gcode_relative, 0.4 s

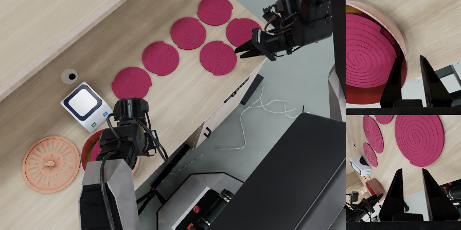R 315 -414 79, 60 38 -70, -59 -38 -71, 26. L 356 -6 41, 12 -7 -99, -52 -85 0, 24. Camera 171 62 856, 21 -24 -95, -75 -66 0

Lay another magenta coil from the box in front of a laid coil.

T1 G91 G1 X0.1 Y5.3 Z0.2 A0.0 B0.0 C0.0 S25.9
T2 G91 G1 X0.0 Y0.0 Z0.0 A0.0 B0.0 C0.2 S47.5
